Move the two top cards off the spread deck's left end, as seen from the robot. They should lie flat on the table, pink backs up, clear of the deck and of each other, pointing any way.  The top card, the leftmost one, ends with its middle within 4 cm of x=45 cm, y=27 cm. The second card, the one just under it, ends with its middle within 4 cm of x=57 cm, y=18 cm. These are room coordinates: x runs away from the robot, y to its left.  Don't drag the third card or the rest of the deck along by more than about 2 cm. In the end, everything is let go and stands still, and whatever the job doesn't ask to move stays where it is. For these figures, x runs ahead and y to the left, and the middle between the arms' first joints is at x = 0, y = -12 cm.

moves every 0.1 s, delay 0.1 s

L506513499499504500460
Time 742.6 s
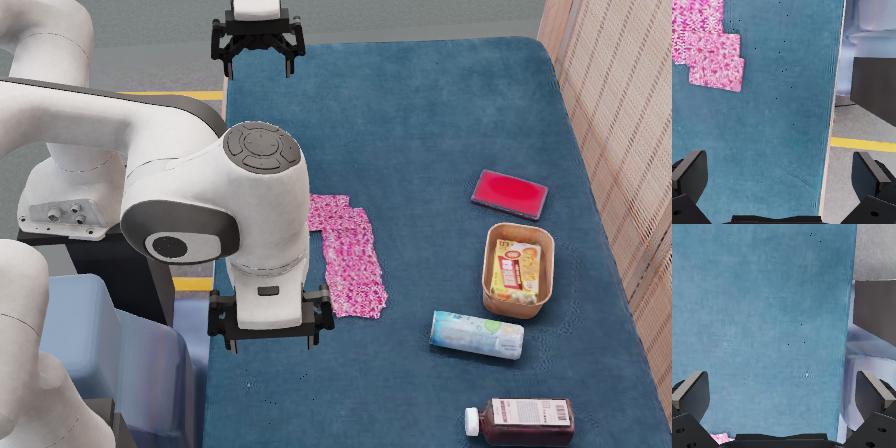C550 R480712377497600497400496492085e364624370 L469712502497600497401496490085e354625494

L512525498499507499460
L517539496498511499460
L520549494497512500466
L519551493496512501481
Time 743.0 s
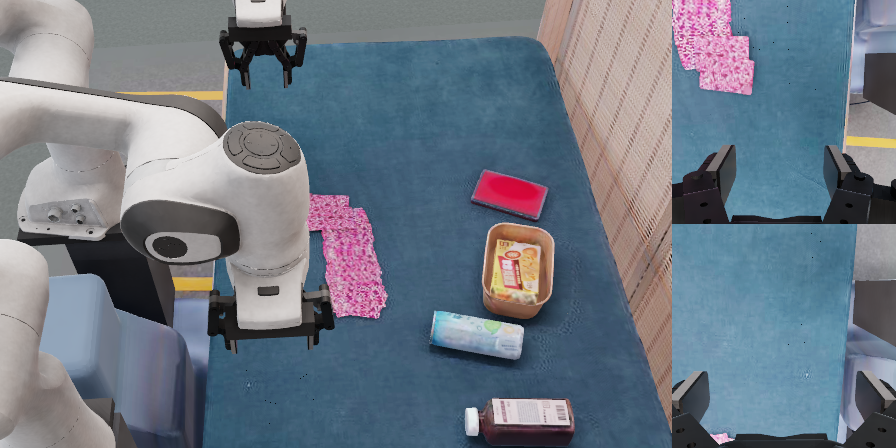C550 R480712377497600497400496492085e364624370 L473718502500600497400500498043e358623495

L520552493496513502491
L521551493496513502500
L521548492496512501500
L521548492496512501500
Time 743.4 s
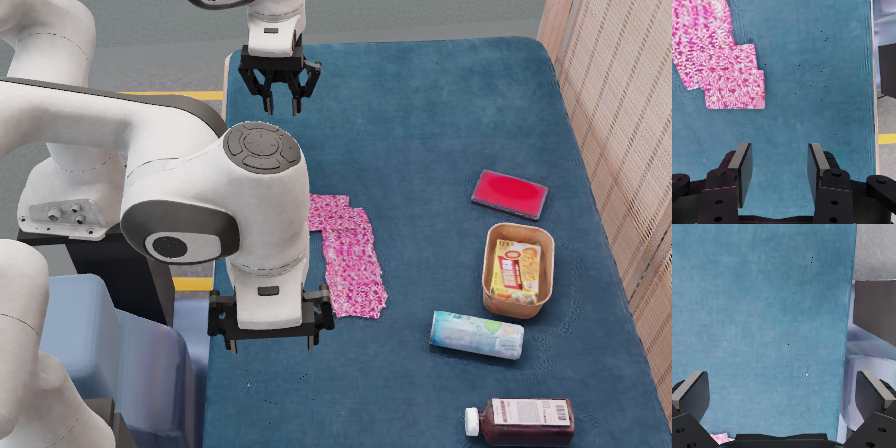C550 R480712377497600497400496492085e364624370 L479732501500600495401501510034e371619497

L521549492496513501500
L520548492496512501500
L520549493496512501500
L522549494496512501500
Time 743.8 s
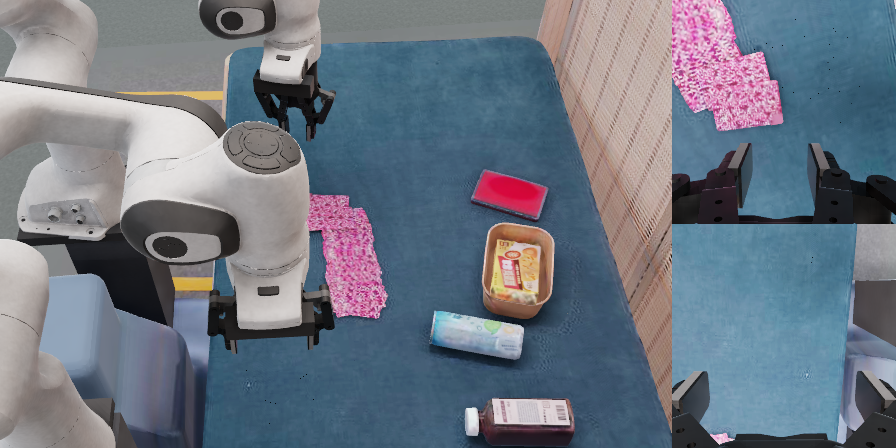C550 R480712377497600497400496492085e364624370 L484744499500600492403502523034e386617499

L522547494496512501500
L522549495497512501500
L521551496497512500500
L519550496498512500500
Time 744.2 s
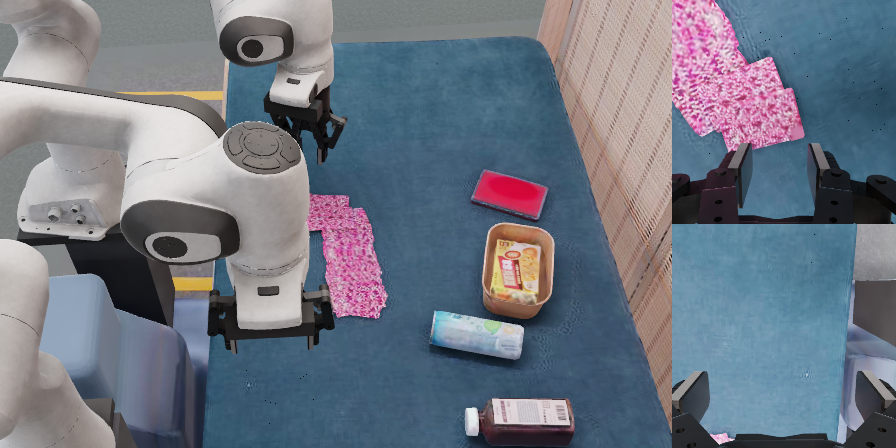C550 R480712377497600497400496492085e364624370 L489757498501599488406505535034e402618498

L516549497498511500500
L513545498498510501500
L511539498499509501500
L510533498499507500500
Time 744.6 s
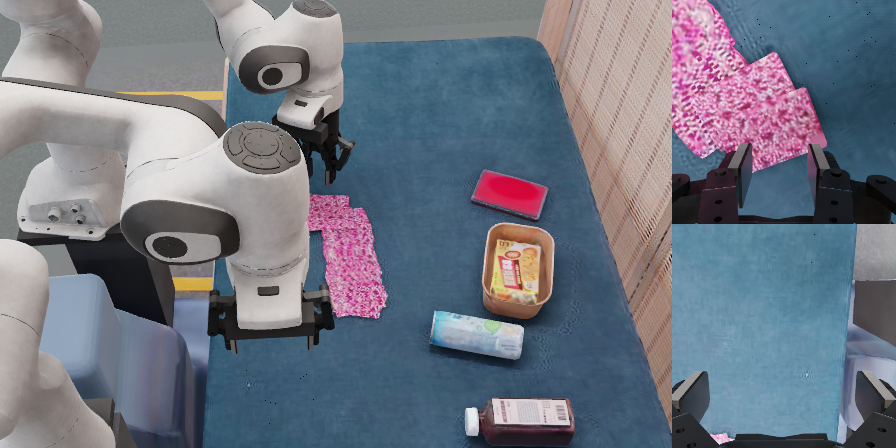C550 R480712377497600497400496492085e364624370 L492769498499599486411506544034e416621496

L508524497499505500500
L506520497499504500500
L504518498499504500500
L504517499499503500500
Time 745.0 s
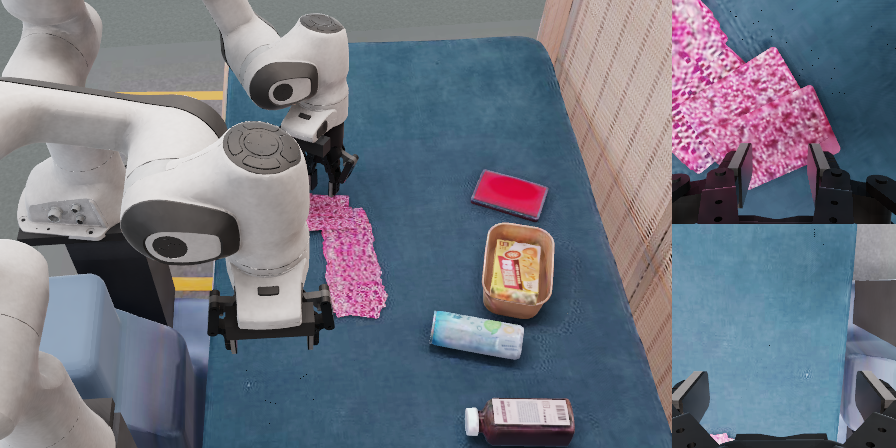C550 R480712377497600497400496492085e364624370 L494774497499599486413506549034e423624495

L503517500499503500500
L503517501499503500500
L503517501499503500500
L503516501
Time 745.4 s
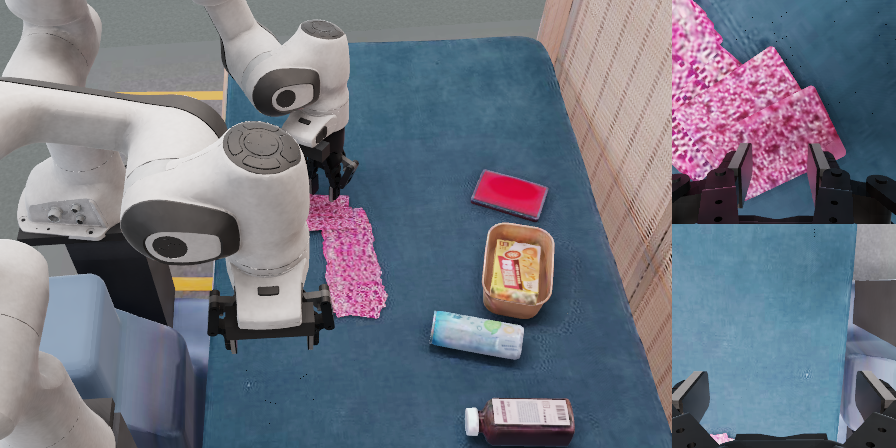C550 R480712377497600497400496492085e364624370 L494777497499599486415507552034e425625495

L503513500
L503511500
L503509500
L502507500
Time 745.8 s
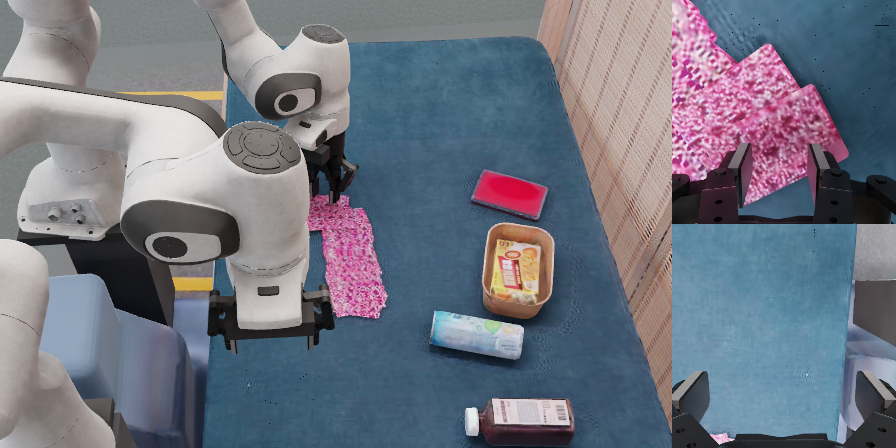C550 R480712377497600497400496492085e364624370 L494779497499599486415507552034e427626495

L502507500
L502507500
L502507500
L502507500
L502507500
L502506501
L501505501
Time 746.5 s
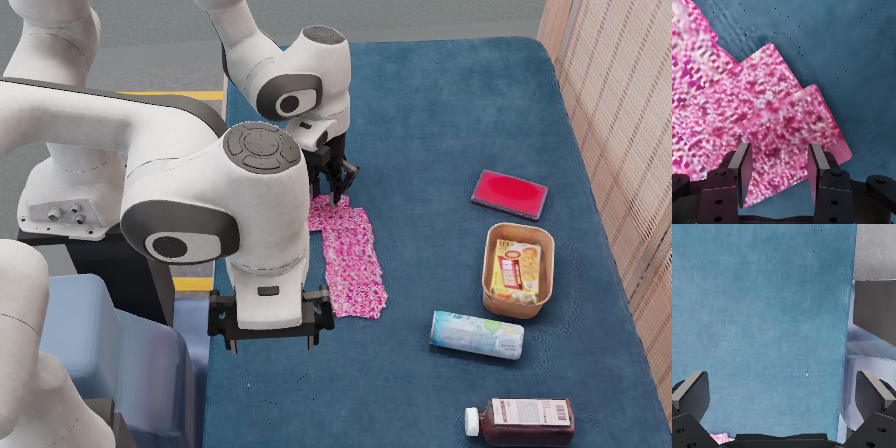C550 R480712377497600497400496492085e364624370 L494780497499599485415507552034e428626495

L501503500
hold
hold
hold
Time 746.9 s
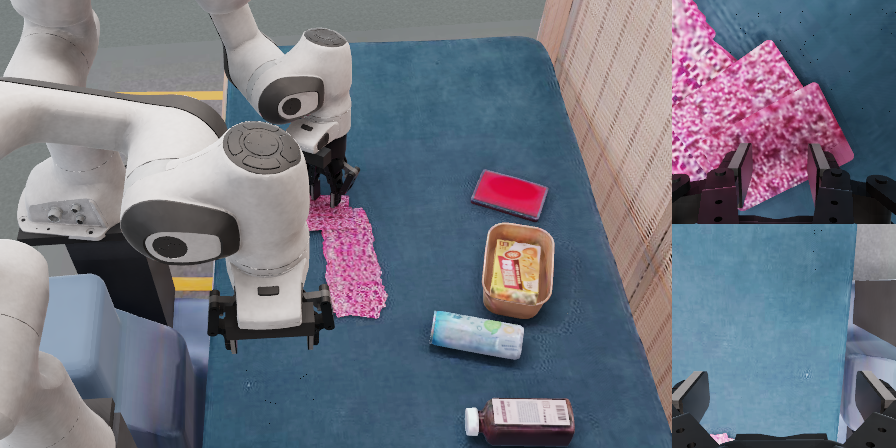C550 R480712377497600497400496492085e364624370 L495781497499599485415507552034e429627495

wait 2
L501502502
L502504504
L502504504
L501506503
L501508502
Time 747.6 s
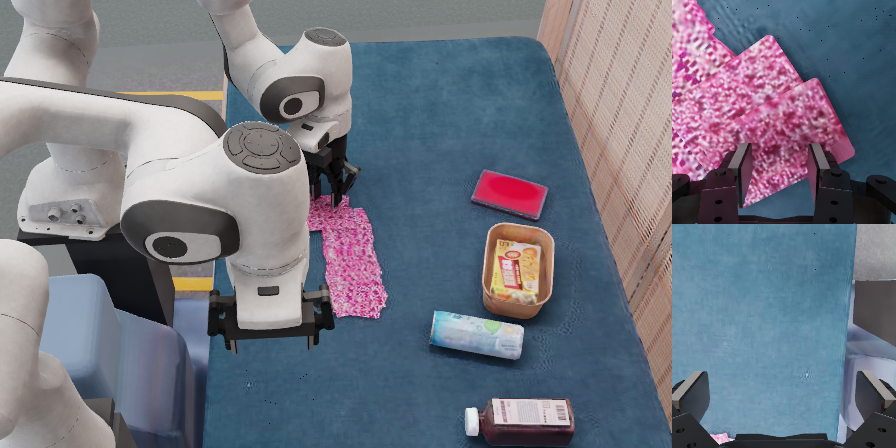C550 R480712377497600497400496492085e364624370 L495782498499599485415507552034e430627496

L501509500
L501510500
L501508500
L501507500
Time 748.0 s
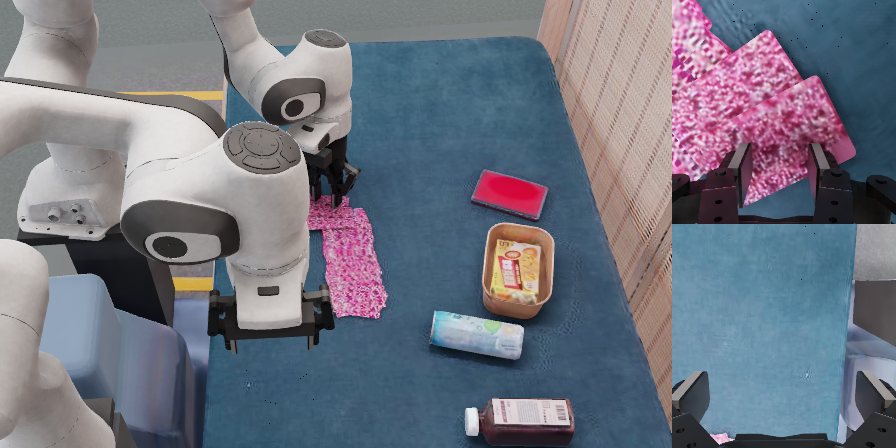C550 R480712377497600497400496492085e364624370 L495782498499599484415507552034e431628496

L500507500
L500507500
L500507500
L500507500
L500507500
L500507500
L502510502
L504512503
L506512506
L509512508
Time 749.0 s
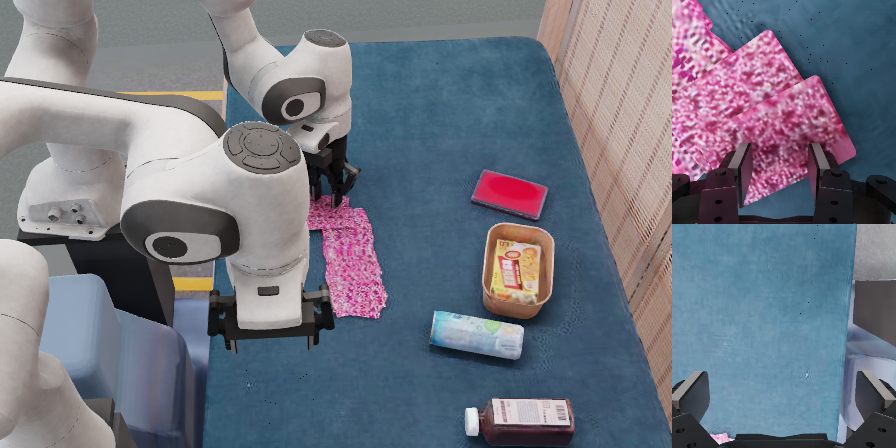C550 R480712377497600497400496492085e364624370 L495782498499599484415508552034e431628496

L512513511502501501500
L515513514
L517513518503501501500
L518513521505502501500
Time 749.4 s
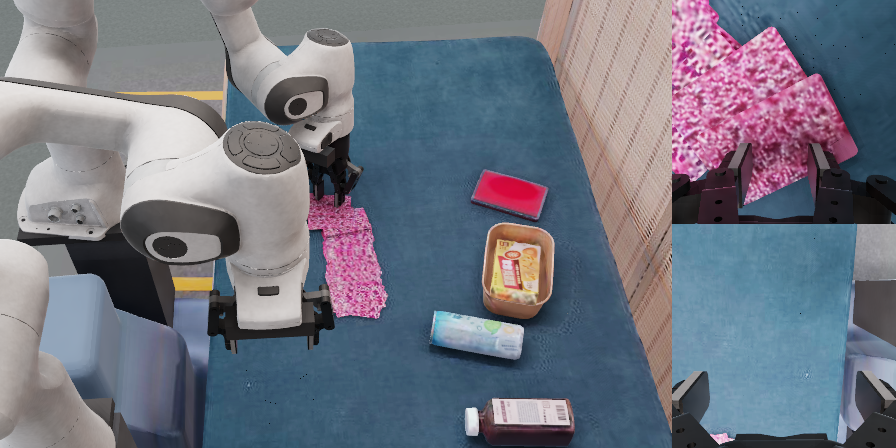C550 R480712377497600497400496492085e364624370 L497782499500599484415508551034e432629496

L517515525508502501500
L515516527510501501500
L512516529513500501500
L510517531515500501500
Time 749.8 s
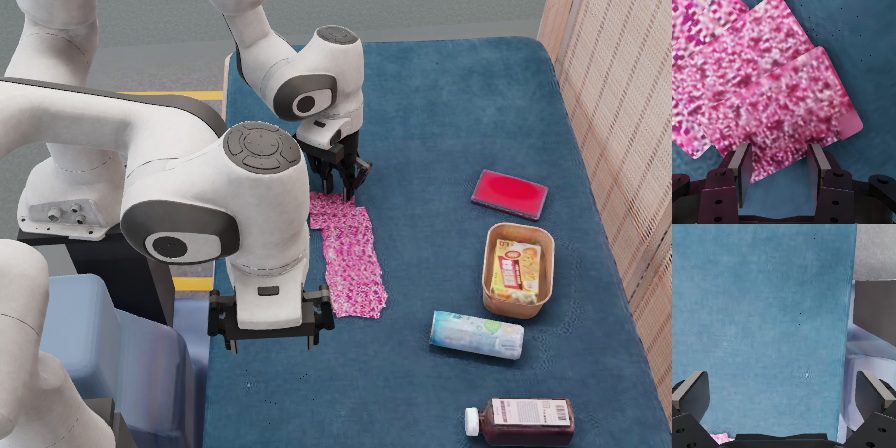C550 R480712377497600497400496492085e364624370 L501783502500599487416507553034e434630497

L500500500500500500500
L500500500500500500500
L497498497
L496498497
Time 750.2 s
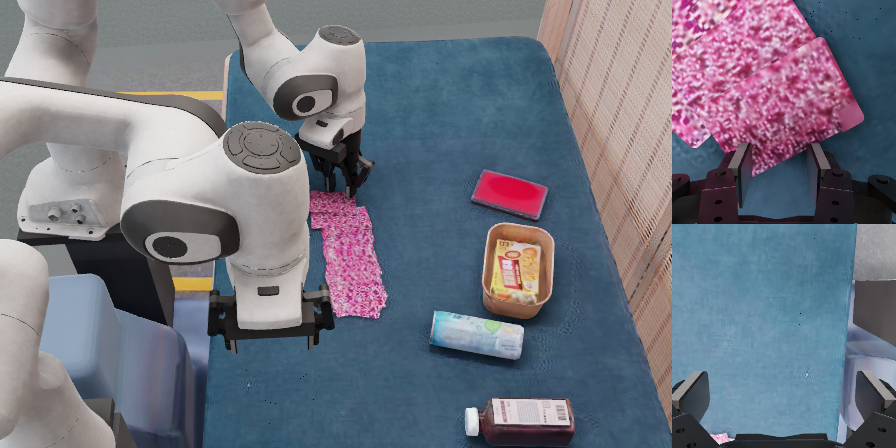C550 R480712377497600497400496492085e364624370 L502783504501599489416507553034e434630497

L496498497
L495497497
L495496497
L494495497
L494494497
L494494497
L494499499504501502500
L494504501508501502500
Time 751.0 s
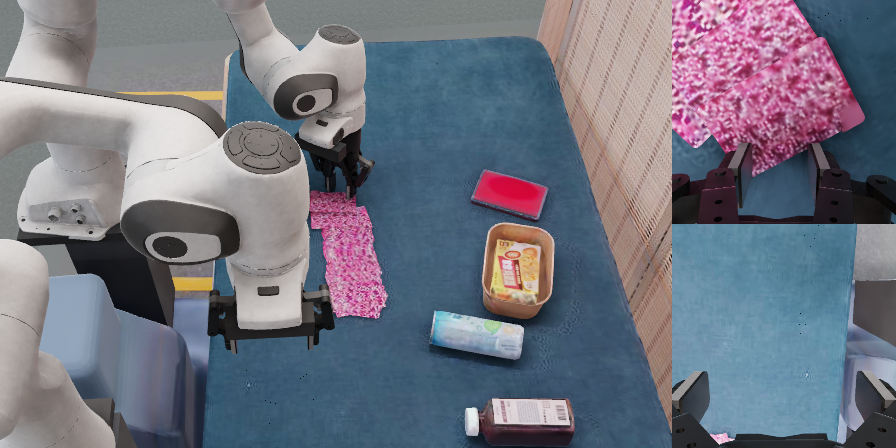C550 R480712377497600497400496492085e364624370 L502783504501599489416507553034e434630497

L494504505507500502500
L494504507506499502500
L493503512505499501500
L493504516505499501500
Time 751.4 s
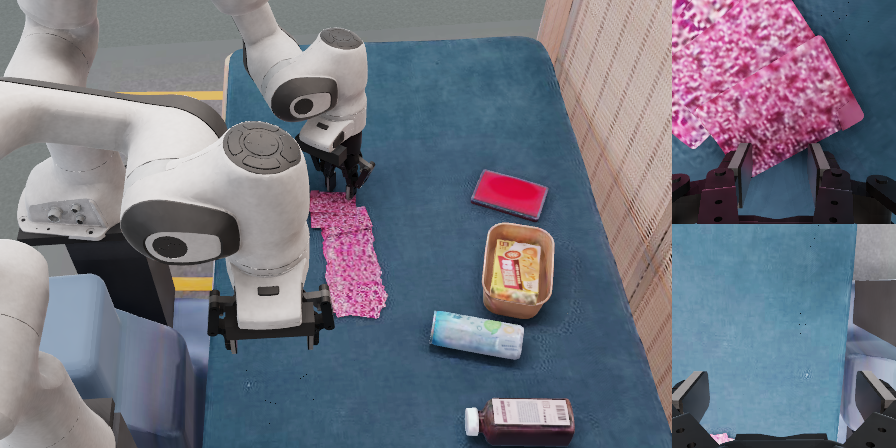C550 R480712377497600497400496492085e364624370 L502783504500600492416504554034e434630496

L492504520506499501500
L491505521508499501500
L491504522509499501500
L490504522510499501500
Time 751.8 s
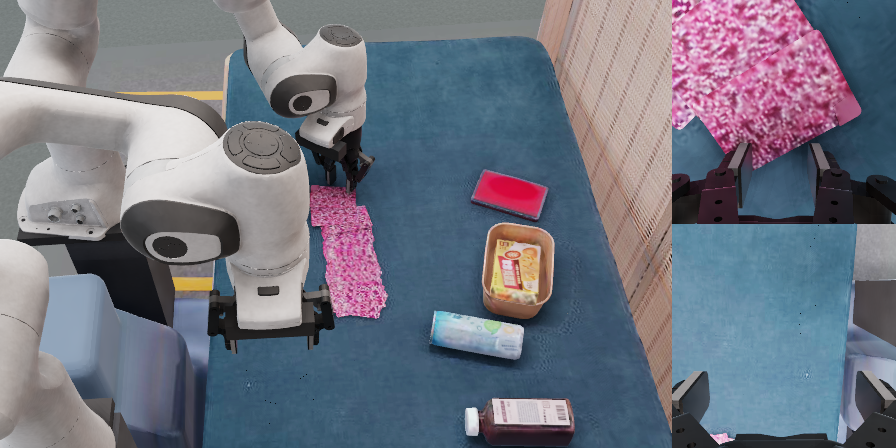C550 R480712377497600497400496492085e364624370 L502783510500600497416502555034e435630496

L490503523510499501500
L490503524509499501500
L490503527507499501500
L490503528505499501500
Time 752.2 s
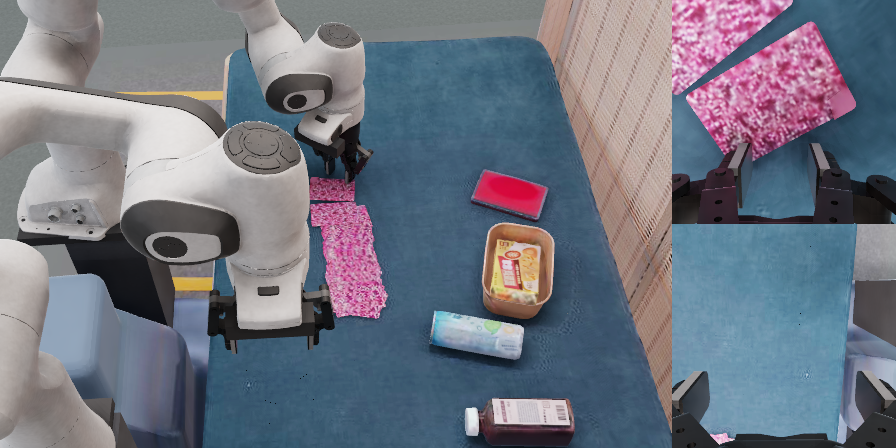C550 R480712377497600497400496492085e364624370 L501783516501600504416499555034e435630496

L490503531504499501500
L490504533503499501500
L490504536
L490504538
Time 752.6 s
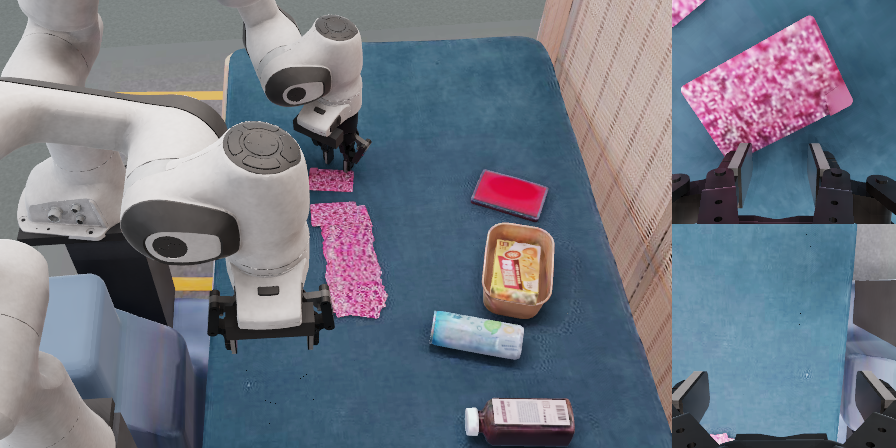C550 R480712377497600497400496492085e364624370 L500783524501600505415498553034e435631498

L491504539
L493504538
L494504537
L496504536
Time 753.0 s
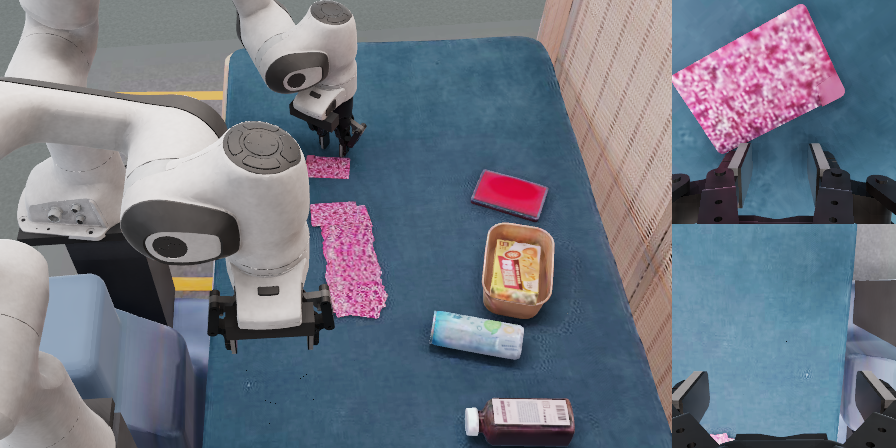C550 R480712377497600497400496492085e364624370 L499783535501600506415498553034e436631502

L496504534
L497504531
L498503521
L498503519
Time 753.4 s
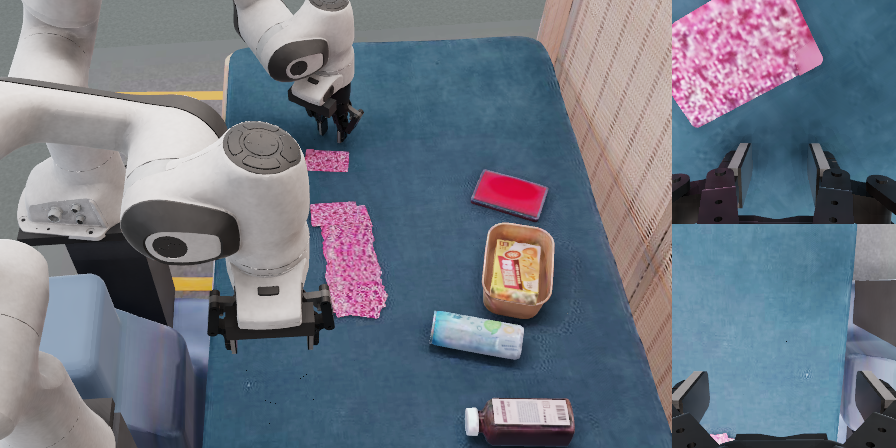C550 R480712377497600497400496492085e364624370 L498783544501600506415498553034e436632505

L498503517
L498502516
L498502514
L500500500500500500500
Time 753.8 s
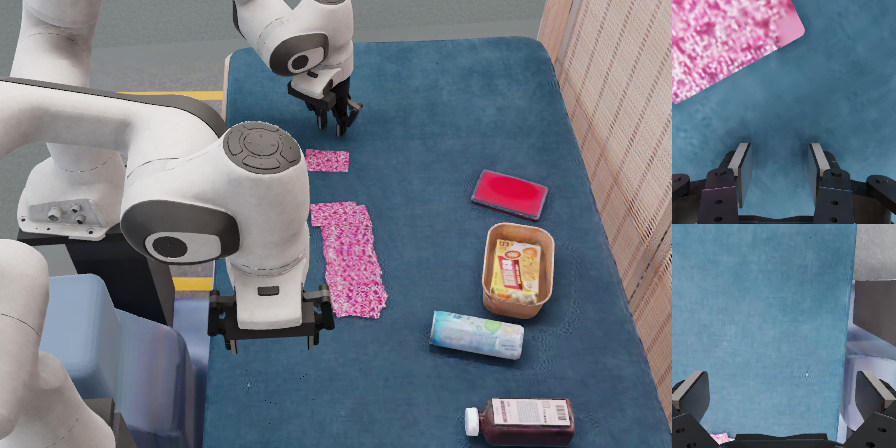C550 R480712377497600497400496492085e364624370 L498783547501600506415498553034e436632507

L500500500
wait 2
L500490498
L500480498
L498480488499500500466
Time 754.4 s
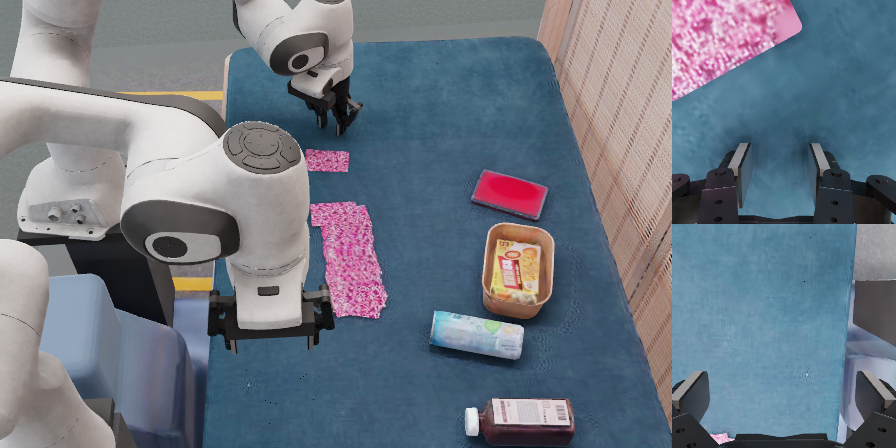C550 R480712377497600497400496492085e364624370 L498783548502600507415498553034e436632507

L496481478498500501466
L491484463497500502467
L488487454497499502482
L486488456497499502500
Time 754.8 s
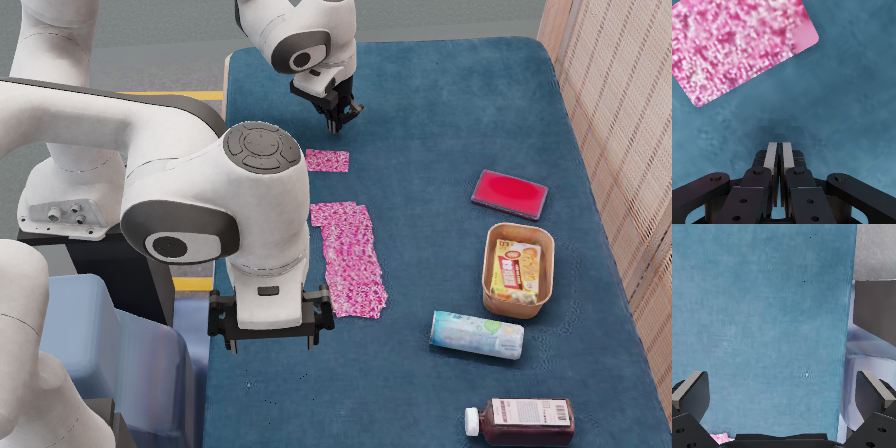C550 R480712377497600497400496492085e364624370 L499781542502600505416499554001e435631505

L485489460497499502500
L486490466498498501500
L486490471498498501499
L487490475
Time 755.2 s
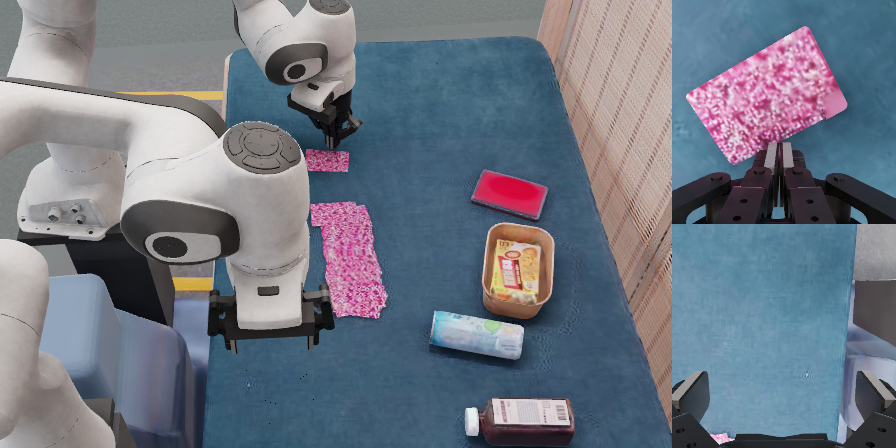C550 R480712377497600497400496492085e364624370 L498781532501600503416499555001e433629503

L488490478
L490491482498498501499
L490493484
L491495485
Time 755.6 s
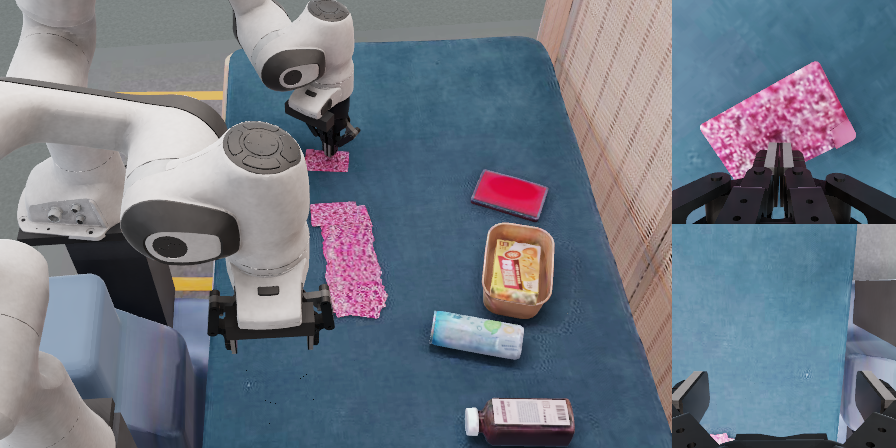C550 R480712377497600497400496492085e364624370 L497781528500600502417499555001e432629502

L490496485
L491497485498497500499
L492496487
L492495491
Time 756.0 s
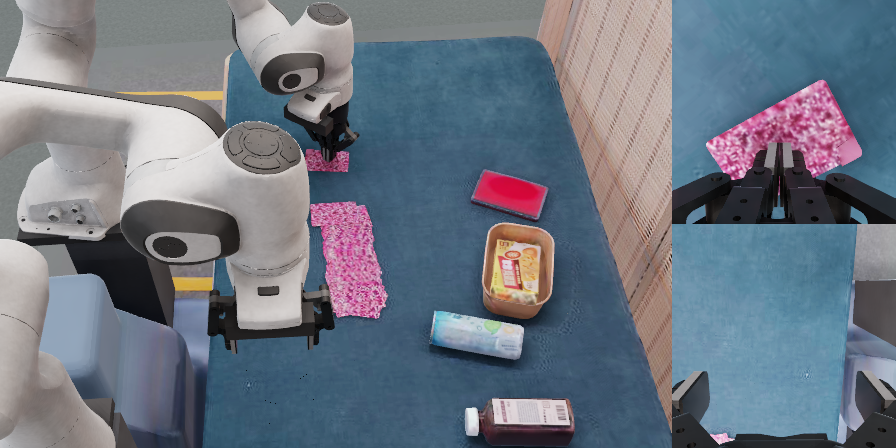C550 R480712377497600497400496492085e364624370 L496782525499600500416499555001e432629501

L493494494
L493494496
L494494497
L494494497
L494494497
L494494497
L494494496
L494494496
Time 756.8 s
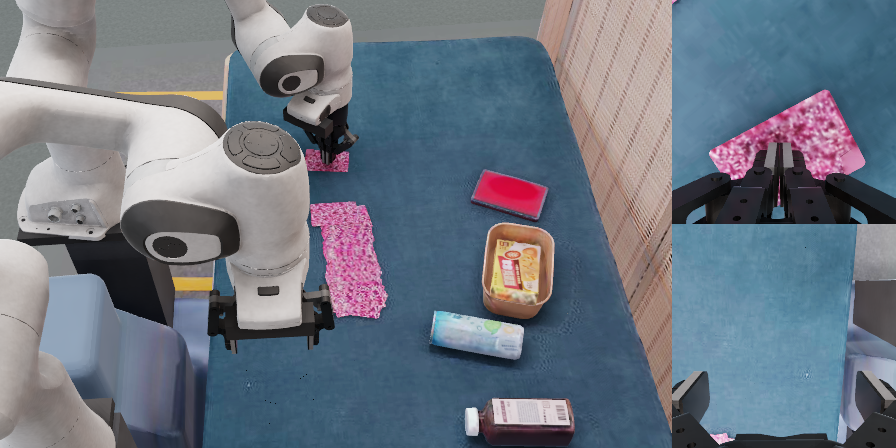C550 R480712377497600497400496492085e364624370 L496782524499600500416499554001e432629501

L495494497
L496494497
L497494497
L497494497
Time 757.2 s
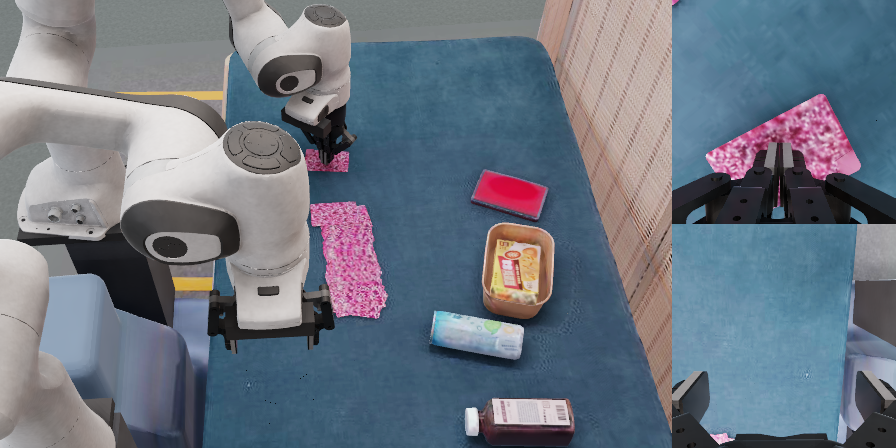C550 R480712377497600497400496492085e364624370 L495782524499600500416500554001e432628501

L497494497
L498495497
L498496498
L498497498
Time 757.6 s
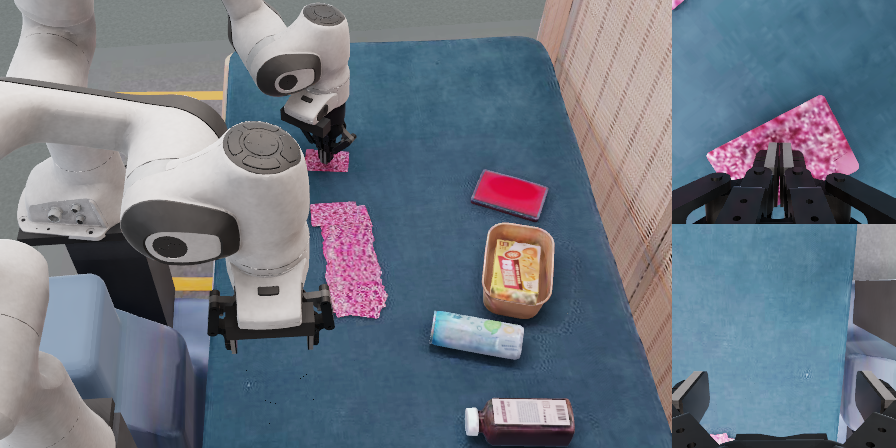C550 R480712377497600497400496492085e364624370 L495781524500600500415500553001e431628501

L498497498
L498497498
L498497498
L498497498
L498497498
L499497498
L499498498
hold
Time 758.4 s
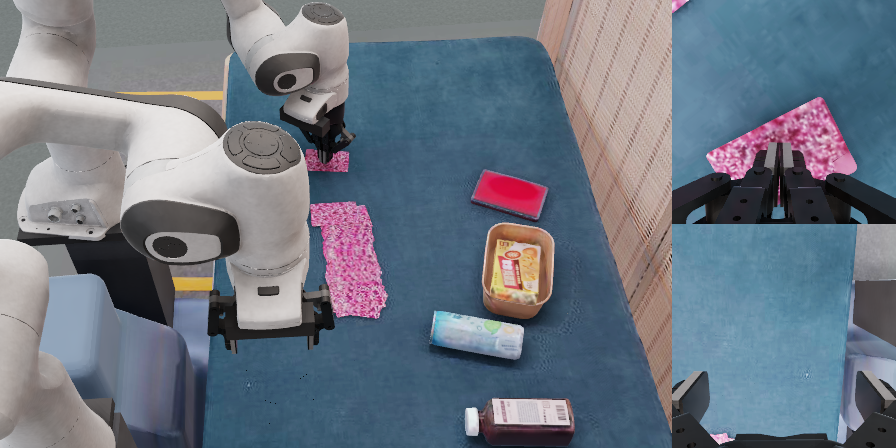C550 R480712377497600497400496492085e364624370 L494781524500600500415500553001e430628501

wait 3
L501503499
L501506499
L501509499
L501511500
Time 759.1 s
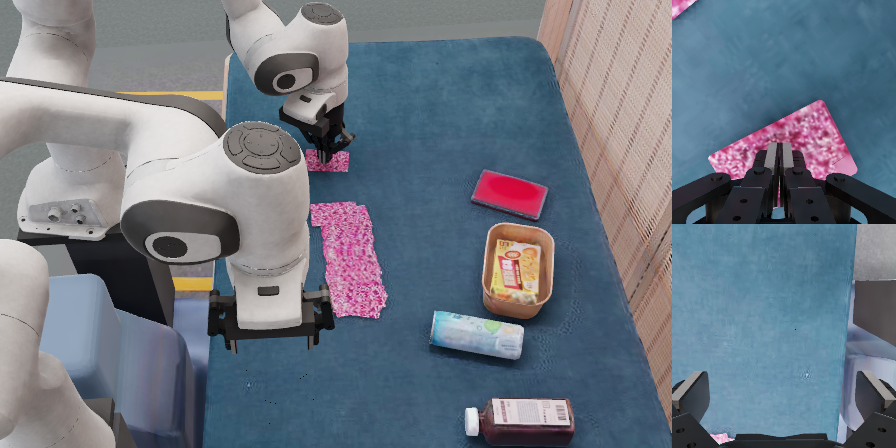C550 R480712377497600497400496492085e364624370 L494781523500600499415500553001e430628501

L502513501
L502515502
L502514506
L503514509
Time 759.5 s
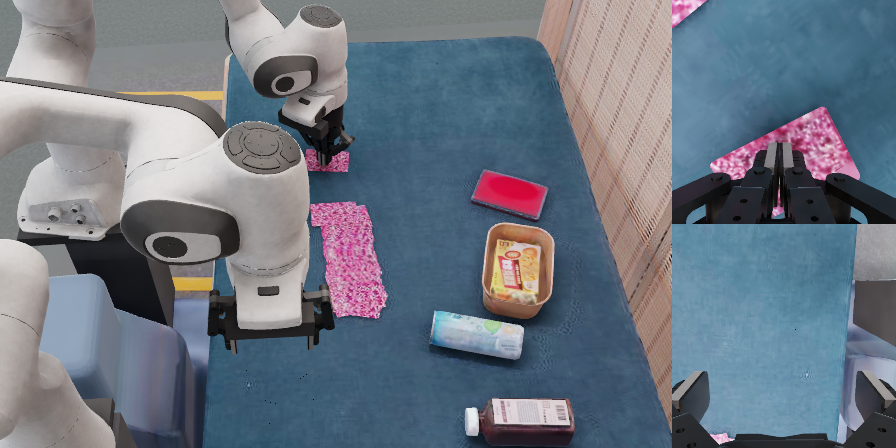C550 R480712377497600497400496492085e364624370 L494782522500600500415501553001e430628501

L503512513
L504511516
L505510519
L506510522
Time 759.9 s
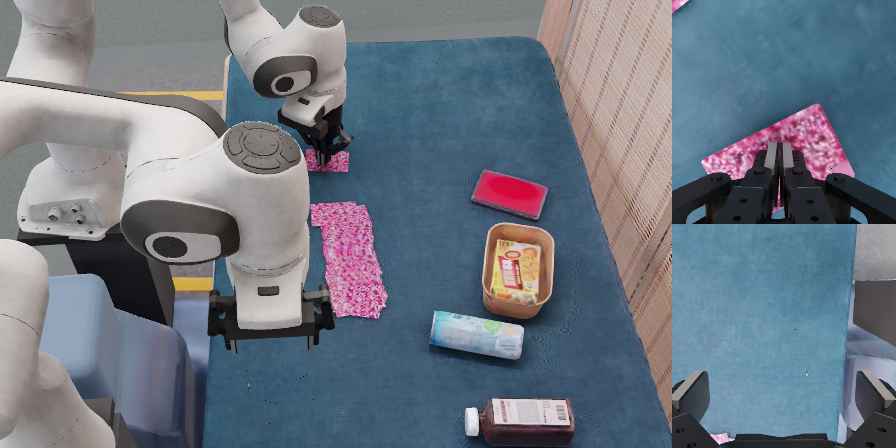C550 R480712377497600497400496492085e364624370 L493782524500600500414500552001e431628502

L507510525
L508511528
L508511530
L508512530
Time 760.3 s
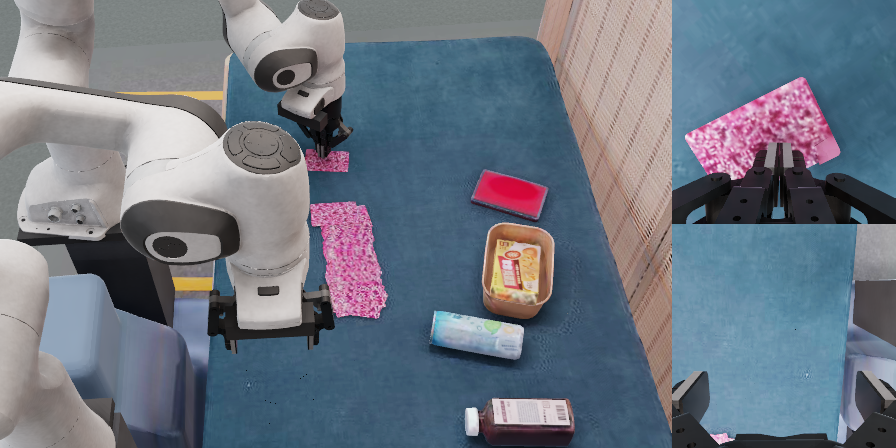C550 R480712377497600497400496492085e364624370 L494782530501600500414501551001e431628504

L507512523500503502499
L507512521500503502499
L506512519500503502499
L506511519499502502499
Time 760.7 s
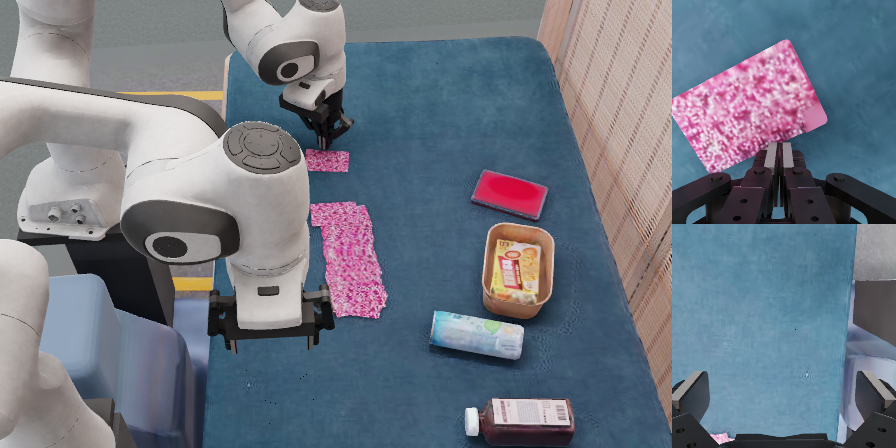C550 R480712377497600497400496492085e364624370 L494782535502600501414501552001e432629505

L505511519499502502499
L505511519499502502499
L505511518499502502499
L505511517499502502499
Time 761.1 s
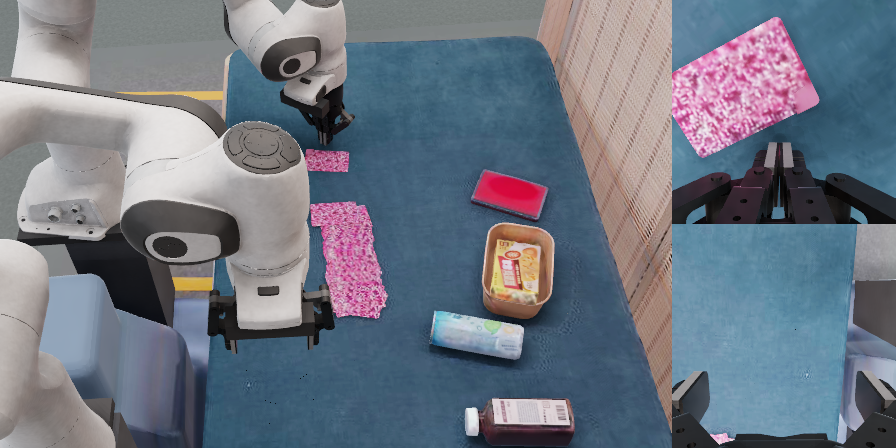C550 R480712377497600497400496492085e364624370 L495782538502600501414501552001e432629507

L505511516499502502499
L505511513499502502499
L504511510499503502499
L504511509499503502499
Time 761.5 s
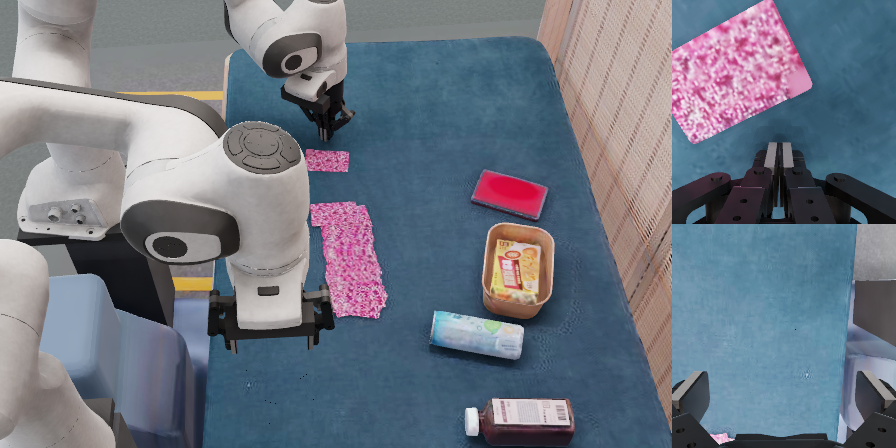C550 R480712377497600497400496492085e364624370 L495782540502600501414501552001e432630507

L504511508499502502499
L504511508499502502499
L504511508499502502499
L504511508499502502499
L504511508499502502499
L504511508499502502499
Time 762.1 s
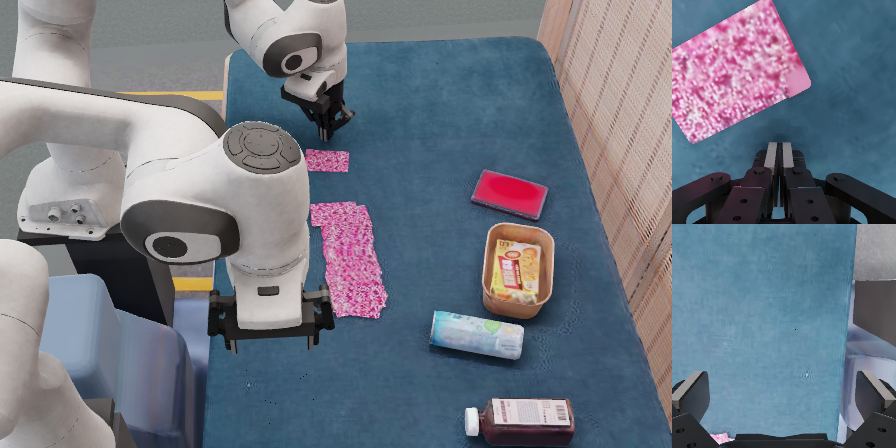C550 R480712377497600497400496492085e364624370 L495782541501600501415501552001e433630508

L504510507
L504508504
L503506502
L503506502
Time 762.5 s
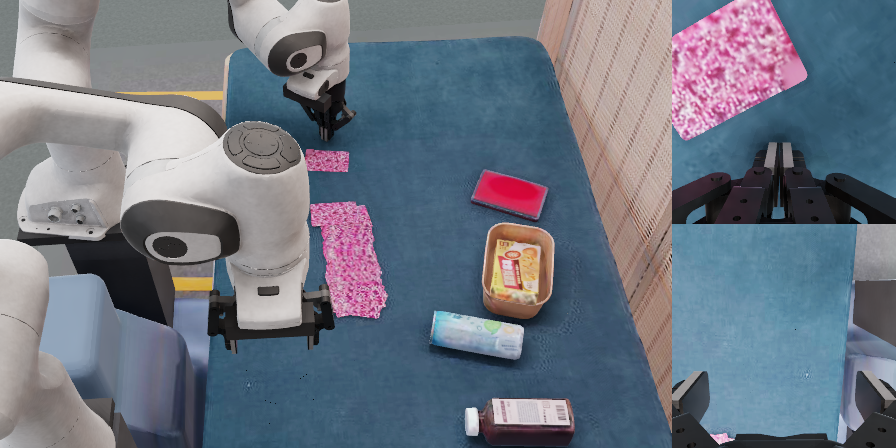C550 R480712377497600497400496492085e364624370 L495783542500600499415500553001e434631508

L503506502
L503506502
L502496500
L500487498
L499485486502500500499
L498484474
L496485461503500500499
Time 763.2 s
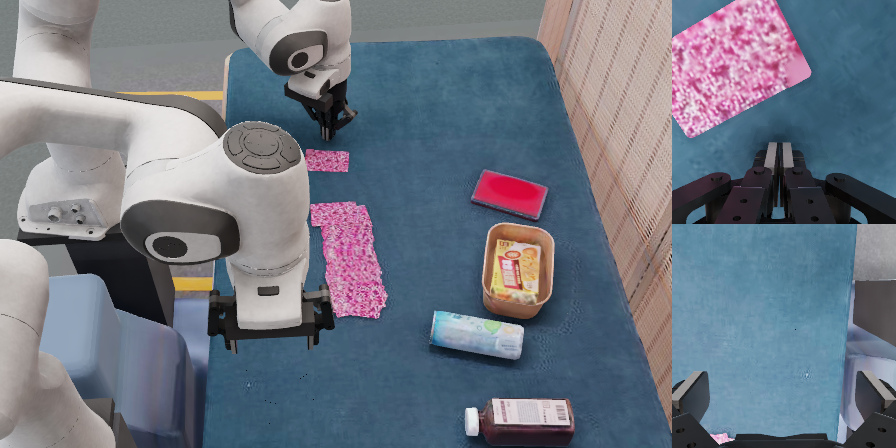C550 R480712377497600497400496492085e364624370 L496783540500600500416500554001e434631507

L493486456504500500499
L489486458504499499499
L488486471503499499499
L488488478503499498499
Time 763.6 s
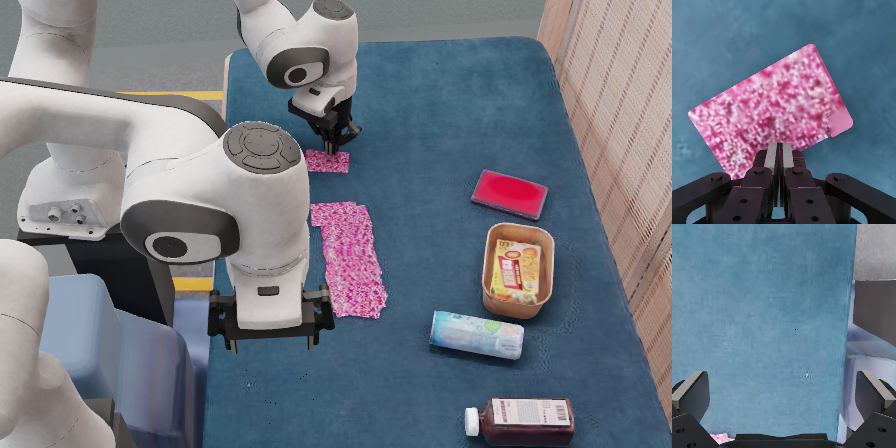C550 R480712377497600497400496492085e364624370 L497783528498600502416498554001e434630503

L488489483503499498499
L489489484503499498499
L490489485502499498499
L490492487
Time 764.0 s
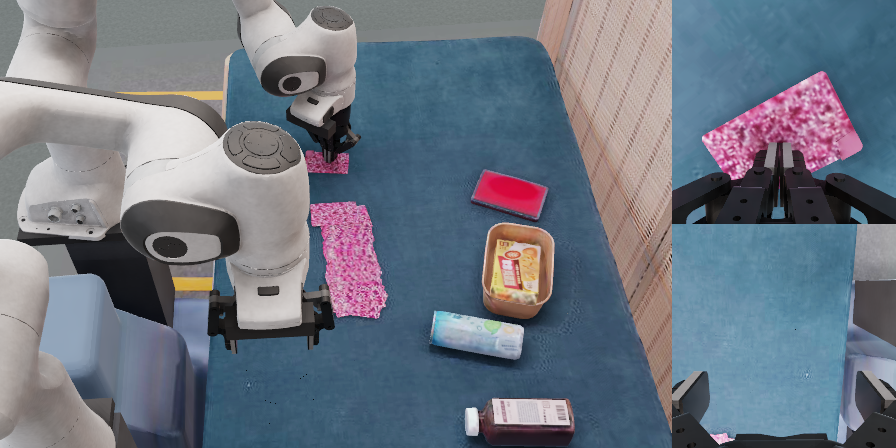C550 R480712377497600497400496492085e364624370 L497783525498600503416497554001e433630501

L490495491
L490495493
L490498493
L490501493
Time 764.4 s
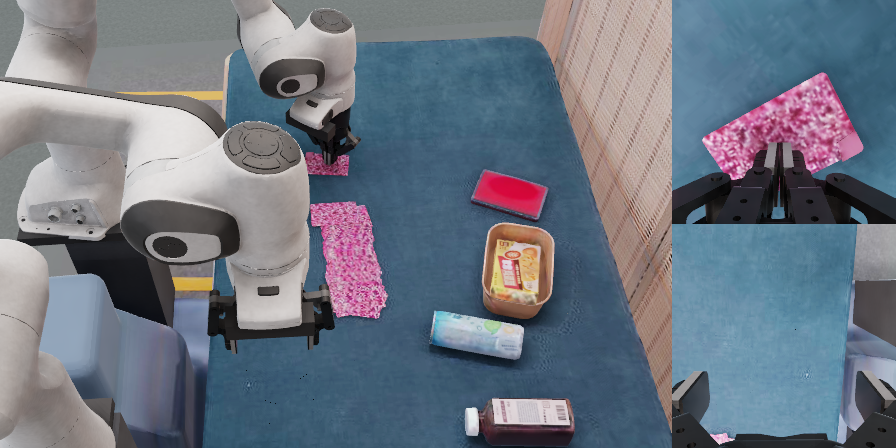C550 R480712377497600497400496492085e364624370 L497783525499600503416497554001e433629500

L490503493
L490505493
L490505493
L490505493
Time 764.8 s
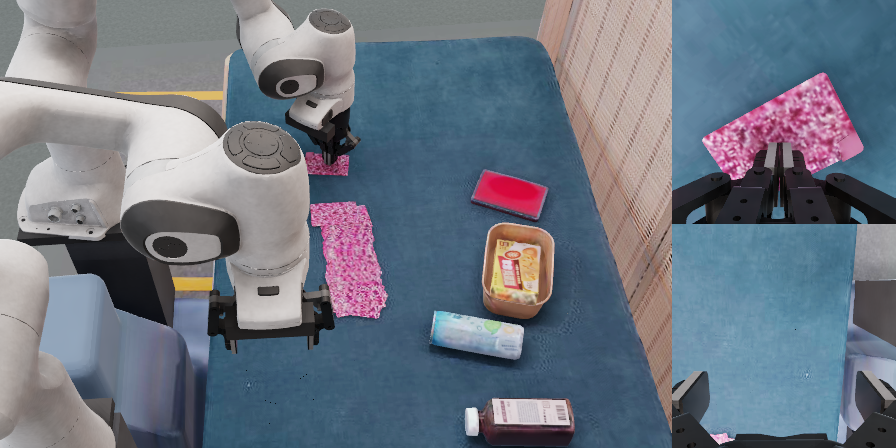C550 R480712377497600497400496492085e364624370 L497783525499600503416497555001e433629500

L490505493
L490505493
L490505493
L490505493
L490505493
L490505493
L490508495
L491510497
L491510500
L491510503
L492510507
